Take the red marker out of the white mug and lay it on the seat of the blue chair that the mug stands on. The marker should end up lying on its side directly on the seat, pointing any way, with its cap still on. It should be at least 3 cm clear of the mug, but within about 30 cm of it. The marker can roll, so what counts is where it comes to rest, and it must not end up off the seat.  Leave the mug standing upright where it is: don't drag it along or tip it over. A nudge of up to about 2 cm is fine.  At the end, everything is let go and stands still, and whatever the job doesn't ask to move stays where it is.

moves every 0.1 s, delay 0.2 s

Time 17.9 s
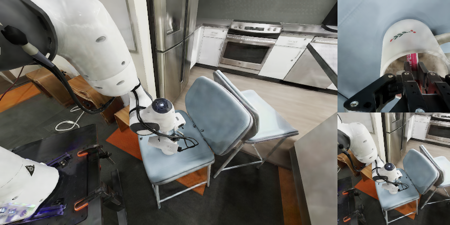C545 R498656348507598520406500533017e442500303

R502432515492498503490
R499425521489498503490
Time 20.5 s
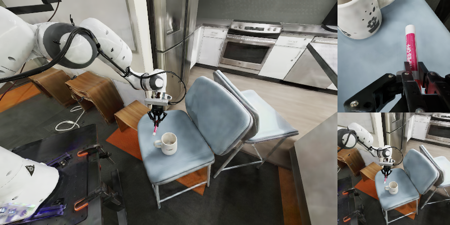C545 R477661378490582444402501519017e423527347

R497520509497499502490
R496519508498499502490
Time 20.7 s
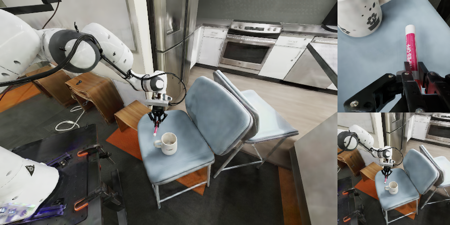C545 R478663379490582443402501519017e424531347

R496519508498499502490
R496519507498499502490
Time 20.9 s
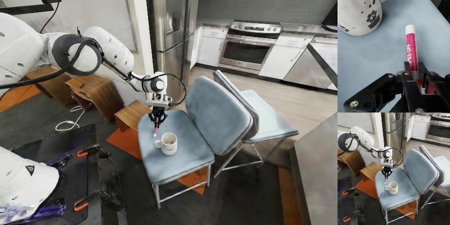C545 R478665379490581442402501519017e424533348

R496516507
R495513507
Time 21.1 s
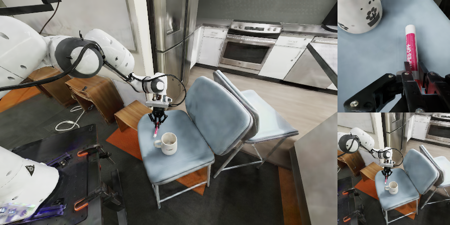C545 R478666379490581442402501519017e424535348

R495510507
R495509507
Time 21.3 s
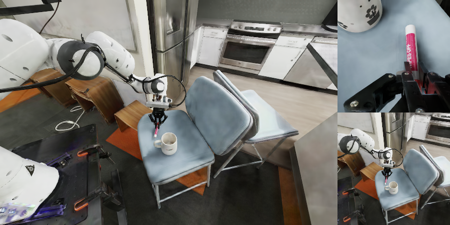C545 R478667379490580441402501519017e424536348

R495508507
R495508506
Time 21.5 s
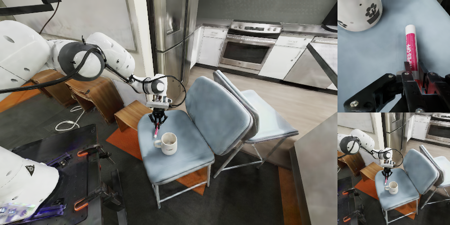C545 R478668379490580441402501518017e424537348

R495508507
R497506508
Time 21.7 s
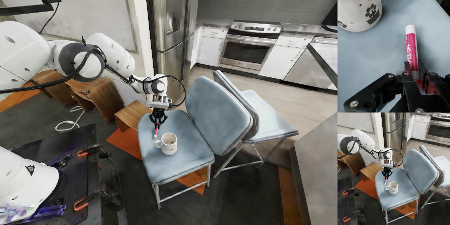C545 R478668379490580441402501519017e424538348

R499502507
R501499505
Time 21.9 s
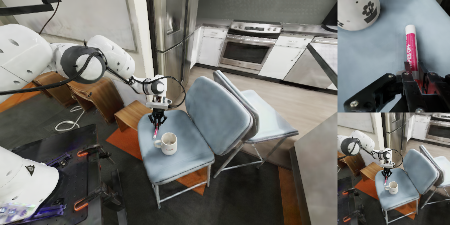C545 R477670379490579440402501518017e424540348

R501498504
R500499502
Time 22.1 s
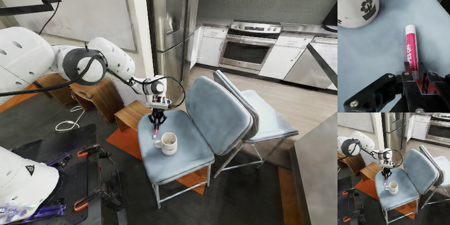C545 R477670380490579440402501518017e424541348

hold
R498500499
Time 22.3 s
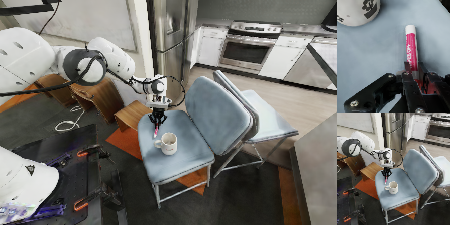C545 R478670381490579440402501518017e424542348

R498500498
R498500498
